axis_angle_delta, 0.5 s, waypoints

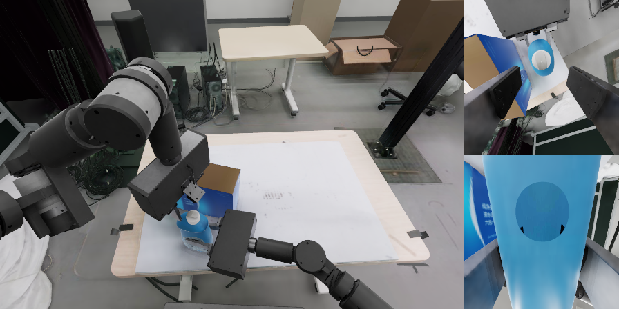R 393 115 93, 24 95 -19, -97 25 0, 42. L 394 118 250, -1 0 -100, -88 48 1, 54. Base. Head 2 48. Camera 149 4 696, 67 2 -75, 3 -100 0

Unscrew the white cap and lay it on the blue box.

right rotation: 0.05 0.00 -1.00 0.1; gripper: 3.1
left position: -0.2 -1.1 -4.7; rotation: -0.54 0.01 -0.84 0.4; gripper: 5.4
head: 0.0 -0.1
